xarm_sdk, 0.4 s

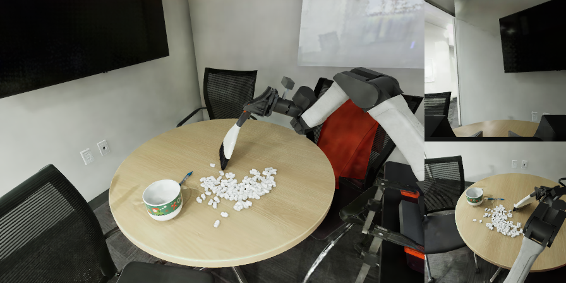R 575 -140 243, 84 42 34, 46 -88 -6, 34. Camera 214 567 548, 53 -69 -49, -82 -56 -10
arm.set_servo_cartesian([574.6, -140.4, 242.6, -9.8, -69.6, -143.1])
arm.set_gripper_position(387)

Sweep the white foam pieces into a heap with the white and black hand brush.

arm.set_servo_cartesian([595.5, -135.0, 248.9, -7.2, -66.5, -147.9])
arm.set_gripper_position(354)
